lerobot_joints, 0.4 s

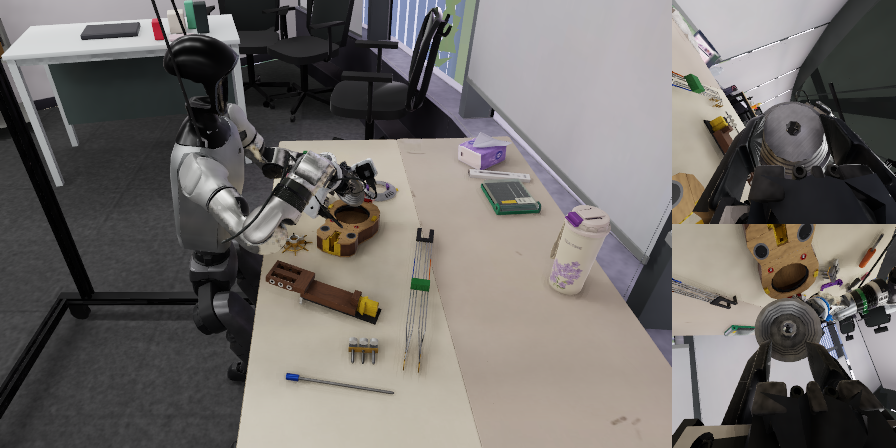R joints -67 -61 22 -13 -63 -75 20, 290 -39 202, 37 69 -63, -75 62 24, 38. L joints -38 22 -9 21 -89 54 -45, 315 -3 178, 26 -87 41, -42 29 86, 62. Camera 257 -963 768, 1 81 -59, 100 -2 0
{"right_j1.pos": -67.0, "right_j2.pos": -60.6, "right_j3.pos": 21.8, "right_j4.pos": -12.5, "right_j5.pos": -62.6, "right_j6.pos": -75.1, "right_j7.pos": 20.0, "right_grip.pos": 47, "left_j1.pos": -37.7, "left_j2.pos": 22.1, "left_j3.pos": -9.3, "left_j4.pos": 21.4, "left_j5.pos": -89.1, "left_j6.pos": 54.2, "left_j7.pos": -44.9, "left_grip.pos": 76}

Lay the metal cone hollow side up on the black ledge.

{"right_j1.pos": -67.5, "right_j2.pos": -56.8, "right_j3.pos": 25.8, "right_j4.pos": -11.7, "right_j5.pos": -61.6, "right_j6.pos": -71.4, "right_j7.pos": 25.0, "right_grip.pos": 45, "left_j1.pos": -37.7, "left_j2.pos": 22.1, "left_j3.pos": -9.3, "left_j4.pos": 21.4, "left_j5.pos": -89.1, "left_j6.pos": 54.2, "left_j7.pos": -44.9, "left_grip.pos": 51}
